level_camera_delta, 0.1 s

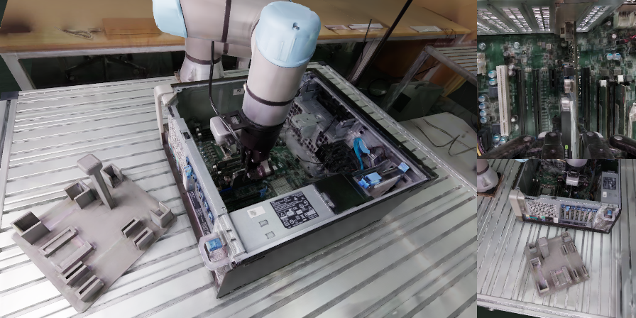R 81 413 327, 0 100 3, -41 -3 91, 16. Camera 495, 11 74 66, 99 -15 0

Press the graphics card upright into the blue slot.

R500500500500500500513
